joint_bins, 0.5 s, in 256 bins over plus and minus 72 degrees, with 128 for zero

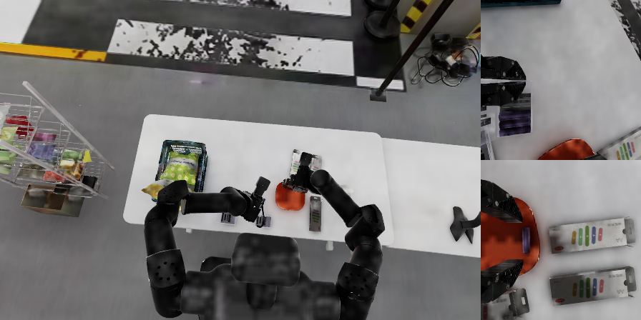R joints -51 -30 68 -64 -120 38 -59, 475 -184 51, 12 -3 -99, -23 -97 0, 60. L joints -62 24 -102 -93 107 21 70, 414 39 79, 47 8 -88, -32 -91 -26, 2. Camera 36 59 1457, 37 2 -93, 8 -100 1

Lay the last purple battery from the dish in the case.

127 135 133 143 137 130 141 144 128 128 128 128 128 128 128 0
